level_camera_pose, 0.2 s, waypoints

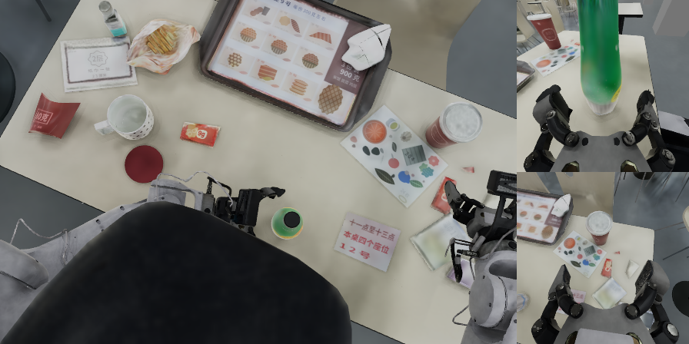R 416 827 107, 16 57 80, 98 -1 -19, 120. L 50 952 47, 98 17 -13, -13 0 -99, 120. Camera 1031, 0 99 16, 100 0 0
R604707277516557580598499481120 L513738262598517487487500401120

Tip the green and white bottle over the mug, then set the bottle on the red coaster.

L516738262598517487487500401097
